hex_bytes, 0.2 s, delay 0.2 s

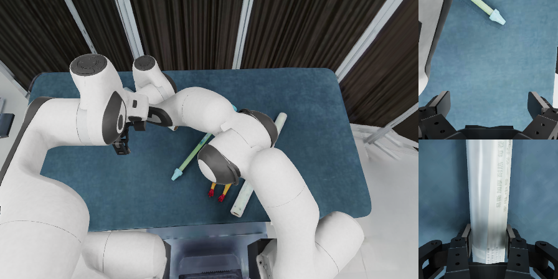R -233 1031 630, -12 99 8, -61 -1 -80, 34. L -227 754 357, -1 100 0, 2 0 -100, 85. Camera 1057, 2 91 42, 100 -2 0

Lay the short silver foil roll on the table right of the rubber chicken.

8667AA5E87FC7FA800FDA800800800800800800006
